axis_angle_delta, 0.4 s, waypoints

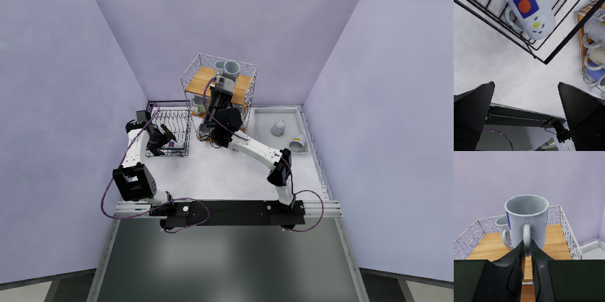R 368 -7 526, 91 -32 28, -27 -94 -20, 8. L 298 315 181, 35 -11 -93, 61 -72 32, 91. Camera -181 -1 956, 50 0 -87, -1 -100 -1

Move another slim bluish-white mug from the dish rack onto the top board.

right position: 5.3 -2.2 -3.2; rotation: -0.43 0.58 -0.69 18.1; gripper: 0.0
left position: 4.3 6.9 0.1; rotation: 0.84 -0.36 -0.40 26.1; gripper: 9.1
